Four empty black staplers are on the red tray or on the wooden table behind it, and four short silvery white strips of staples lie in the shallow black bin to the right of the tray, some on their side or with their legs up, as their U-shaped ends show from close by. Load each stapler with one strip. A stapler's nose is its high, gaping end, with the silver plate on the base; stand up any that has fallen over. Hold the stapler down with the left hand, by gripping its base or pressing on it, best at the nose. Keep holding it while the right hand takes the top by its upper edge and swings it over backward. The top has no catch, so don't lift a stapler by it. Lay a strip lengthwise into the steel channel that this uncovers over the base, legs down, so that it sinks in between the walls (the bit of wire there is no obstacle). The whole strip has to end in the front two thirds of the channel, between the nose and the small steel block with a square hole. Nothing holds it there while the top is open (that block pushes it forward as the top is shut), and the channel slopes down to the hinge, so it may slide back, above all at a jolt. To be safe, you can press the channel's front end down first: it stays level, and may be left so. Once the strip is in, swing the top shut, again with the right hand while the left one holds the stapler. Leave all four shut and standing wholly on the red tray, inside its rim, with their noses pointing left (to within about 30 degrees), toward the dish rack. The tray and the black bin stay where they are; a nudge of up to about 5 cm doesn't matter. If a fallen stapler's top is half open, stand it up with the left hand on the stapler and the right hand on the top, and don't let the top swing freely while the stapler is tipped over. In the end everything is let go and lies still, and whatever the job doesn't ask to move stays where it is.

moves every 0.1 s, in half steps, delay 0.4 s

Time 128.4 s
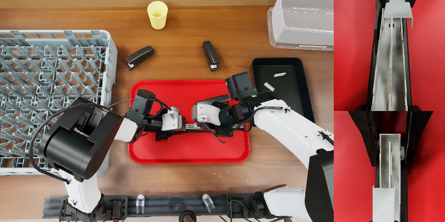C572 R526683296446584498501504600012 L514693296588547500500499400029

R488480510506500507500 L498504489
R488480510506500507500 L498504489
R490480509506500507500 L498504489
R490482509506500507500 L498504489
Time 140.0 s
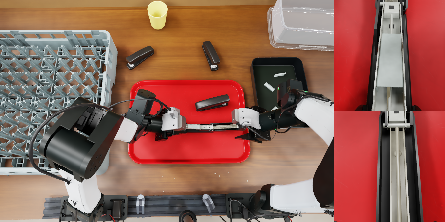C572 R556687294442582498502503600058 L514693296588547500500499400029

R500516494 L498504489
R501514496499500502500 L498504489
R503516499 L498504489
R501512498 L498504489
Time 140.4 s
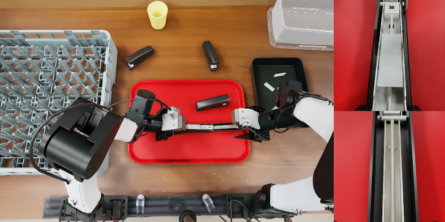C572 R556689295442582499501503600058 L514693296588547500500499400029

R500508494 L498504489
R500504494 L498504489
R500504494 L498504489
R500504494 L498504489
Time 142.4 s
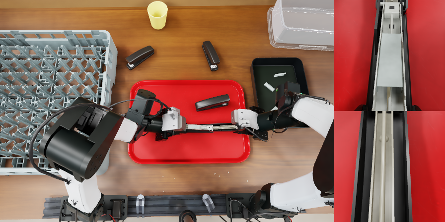C572 R556691295442581500501501600026 L514693296588547499499500400029

L499502491
L498502493
L497504492
L498502493
L498502493
L498504493
L498502493
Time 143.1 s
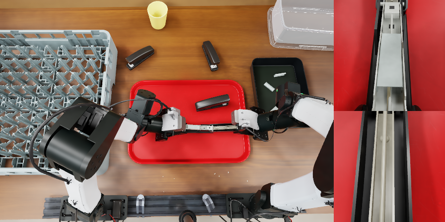C572 R556691295441581500501501600026 L514693296589546499499500400029

L498502493
L498504493
L498502493
L497504492
R501482503 L497504492
R500464504 L497504492
R496450509 L498504495
R492444514508500501500 L497504497
R487442518511500500500 L496504500
R483438523513500501509 L493504502
R476438525512500502500 L492504503
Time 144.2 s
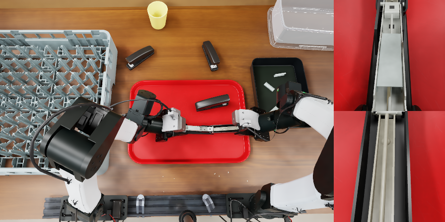C572 R556688293442581496502506600027 L515693295589546497497499400029

R469442525512500507500 L494504504
R460446526513500511500 L494504504
R453446527512500513500 L494504504
R443448526513500518500 L494504504
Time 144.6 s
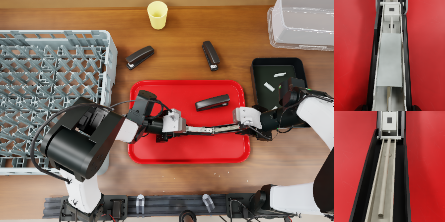C572 R554680292442581496502507600027 L515693294589546496496499400029

R437448525511502521500 L494504504
R431454525510502523500 L494504504
R427458524510502525500 L494504504
R423464522507502526500 L494504504
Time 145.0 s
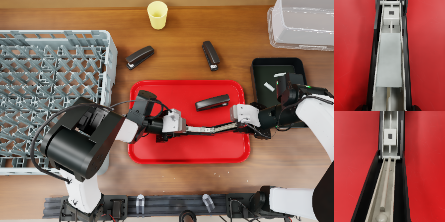C572 R550675293442582496502506600027 L515693294589546496496499400029

R425468518505502526500 L494504504
R427476517505502526500 L494504504
R429482514506504524500 L495504502
R431492512504504523500 L497504503
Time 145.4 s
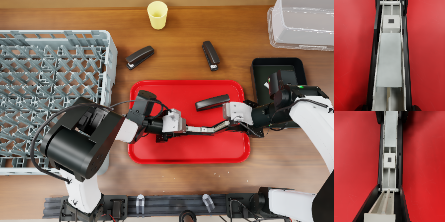C572 R542672293438578497501505600027 L515693294589546496497499400029

R436498510503504520500 L497504501
R441506510501504520500 L497504501
R445512509501502520500 L497504501
R450518507499502519500 L496504499
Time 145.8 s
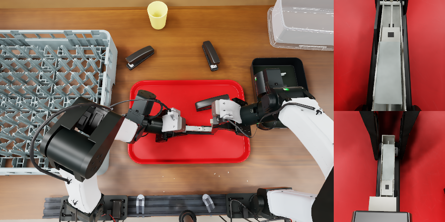C572 R532671295432573498501503600027 L515693295589546497498498400029

R452524508497502518500 L498504499
R457528505498502516500
R462532505499502513500 L498504499
R474520505498502510500 L499504497
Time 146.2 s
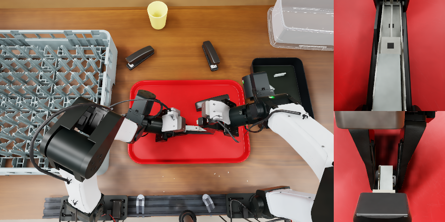C572 R524674295427568500502501600027 L515693295589546498498498400029

R479522505498500506500 L499502497
R481522506 L499502497
R478526507 L499502497
R485518505
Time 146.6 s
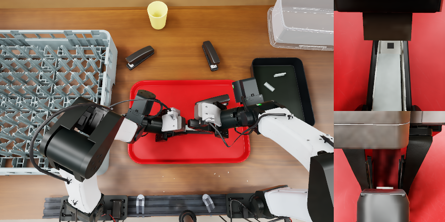C572 R519679295423564500502502600027 L514693295589546498498499400029

R489516507
R489518507
R489522507
R489522507
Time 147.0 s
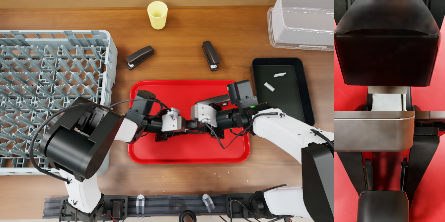C572 R517682295423563499502503600027 L514693295589546498498499400029

R489522507
R491516507
R493512506
R495508507
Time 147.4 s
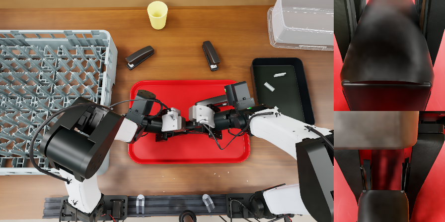C572 R516684295422563499501503600027 L514693295589546498498499400029

R495508507502502501526
R495506507502502501526
R497506503501500503513
R496506499
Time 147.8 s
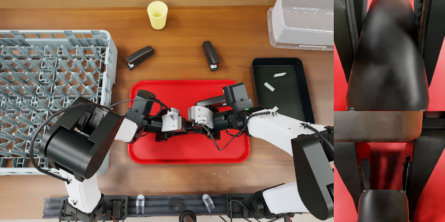C572 R515685295422563499501503600027 L514693295589546498498499400029

R497504497
R497502497
R497500497
R497498497
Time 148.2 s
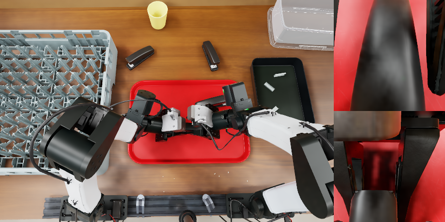C572 R515686296422563501503502600052 L514693295589546498498500400029

R497498497
R497496497
R498496499
hold
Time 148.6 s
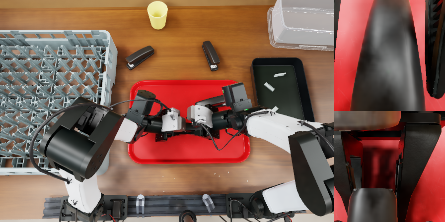C572 R515686296422563501503502600052 L514693295589546498498500400029

hold
hold
hold
hold
hold
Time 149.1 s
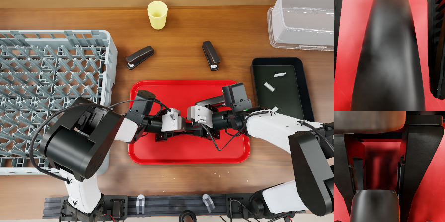C572 R515686296422562500502502600052 L514693295589546498498500400029

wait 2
R511472498503500499500 L498502499
R524444494504500500500 L500500500
R519440505512500502500
R512442524513514505500 L500500500501500503520
R508456518503526503500 L499500502501500503520
R509460516493538502500 L499500502499500502517
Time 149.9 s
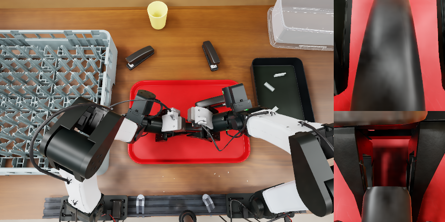C572 R517685292423564495501509600052 L514693295589546498498500400029

R513470511484548498500 L501500496
R513480511481550495500 L488474504504500500500
R512484513481550495500 L474448512508498497500
R510488512482544495500 L469432520515498495500
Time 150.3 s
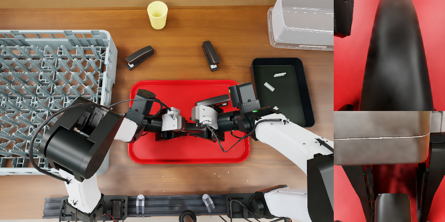C572 R517677294421561505508503600052 L514693296589547499499500400047

R511490515481548495500 L477406515519504488500
R513488516479552494500 L489380502520510482500
R511490515484542496500 L506384502522514476500
R514492518484546496500 L513400501520514475500
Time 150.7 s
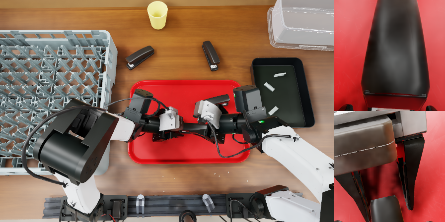C572 R518673295423562516528510595052 L509693297585553501503497400047

R517494522482550495500 L514422492513514477500
R519492524481556495506 L515422489511514476500
R521492529481560495506 L514418490510512474500
R524492533481562495500 L514420486507512475500
